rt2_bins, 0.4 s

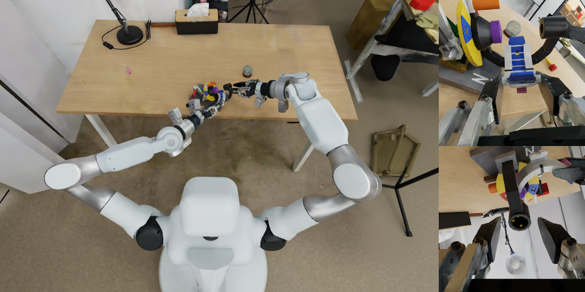R 557 -79 129, 44 79 -42, -80 56 21, 45. L 519 -17 64, 76 -59 -25, -34 -70 63, 38. Camera -131 -18 877, 48 -1 -88, 0 -100 1

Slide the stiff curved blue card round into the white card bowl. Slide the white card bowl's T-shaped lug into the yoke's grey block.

0 128 128 128 128 128 128 139 134 125 128 128 130 130 187
